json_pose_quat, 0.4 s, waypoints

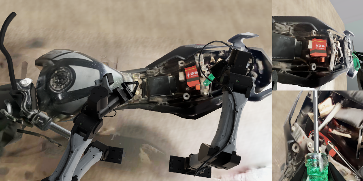R 417 -273 1034, 57 2 -82, -58 -70 -42, 23. L 280 94 1067, 74 -50 -45, 11 -57 81, 98. Camera 30 -32 1821, 30 12 -95, 14 -99 -8
{"right": {"position": [0.417, -0.273, 1.034], "rotation": [0.126, -0.881, 0.366, -0.272], "gripper": 0.023}, "left": {"position": [0.280, 0.094, 1.067], "rotation": [0.399, 0.820, 0.233, 0.338], "gripper": 0.098}}

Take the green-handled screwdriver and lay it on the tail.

{"right": {"position": [0.425, -0.347, 1.042], "rotation": [0.026, -0.840, 0.454, -0.295], "gripper": 0.000}, "left": {"position": [0.280, 0.094, 1.065], "rotation": [0.398, 0.821, 0.233, 0.336]}}
